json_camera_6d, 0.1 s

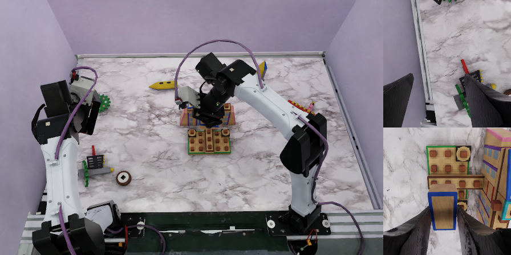R 52 -20 906, -43 49 76, -3 -85 53, 31. L -353 -23 844, -19 -24 95, 93 26 25, 65. Camera 944, 0 -50 -87
{"right": {"position": [0.052, -0.020, 0.906], "rotation": [-0.901, -0.205, -0.382, -0.030, -0.850, 0.526], "gripper": 0.031}, "left": {"position": [-0.353, -0.023, 0.844], "rotation": [0.309, -0.934, -0.179, 0.933, 0.261, 0.249], "gripper": 0.065}}

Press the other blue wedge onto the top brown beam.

{"right": {"position": [0.085, -0.047, 0.891], "rotation": [-0.887, -0.204, -0.415, -0.042, -0.859, 0.510], "gripper": 0.000}, "left": {"position": [-0.353, -0.023, 0.844], "rotation": [0.310, -0.934, -0.177, 0.932, 0.263, 0.248], "gripper": 0.065}}
